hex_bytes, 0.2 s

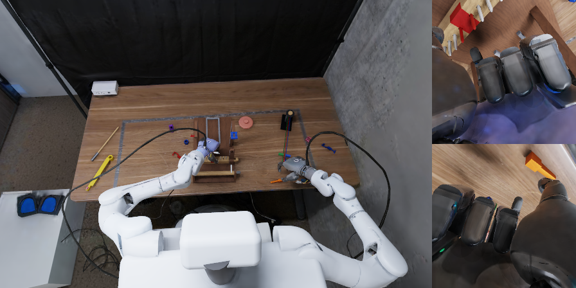R 333 1238 509, -9 100 -1, 16 0 -99, 32, tips -61 -146 236, -59 -187 237, -27 -148 136, -6 -149 133, 15 -156 127. L 7 1233 606, 10 99 -4, 3 4 100, 40, tips -57 147 230, -56 197 230, -23 156 128, -5 159 123, 14 165 116. Camera 1304, 0 87 48, 100 0 0

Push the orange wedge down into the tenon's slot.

83882082780B8117F5ACF8008008008008008008008008008008008008008008008008008008008008008A1800800800800800800800800800800800800800800800
